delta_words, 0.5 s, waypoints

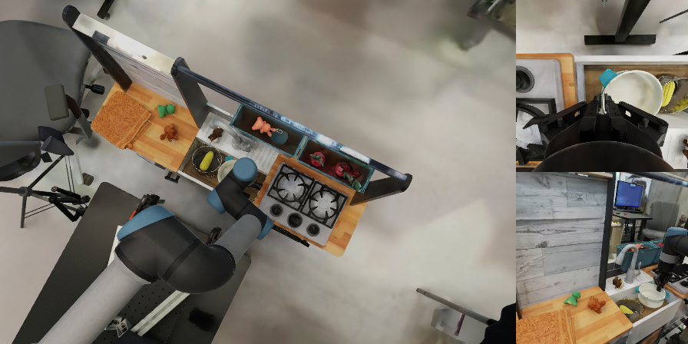R -49 1443 129, -2 100 -6, -89 1 47, 8. Camera 1615, 0 99 12, 100 0 0

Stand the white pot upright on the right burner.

R right 5 up 100 near 9 tipaway 3 cw 7 tipright 2 close 8
